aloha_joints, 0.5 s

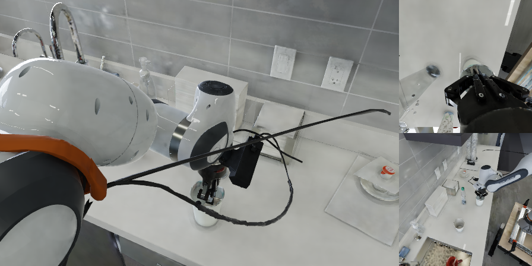R joints -5 -1 14 -133 0 133 -101, 498 82 262, -1 0 -100, -94 -35 1, 7. Camera 91 -242 950, 56 50 -66, 67 -74 0
[-0.086, -0.012, 0.250, -2.326, 0.007, 2.323, -1.769, 0.08]

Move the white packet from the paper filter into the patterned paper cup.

[-0.086, -0.009, 0.251, -2.326, 0.007, 2.337, -1.752, 0.00]
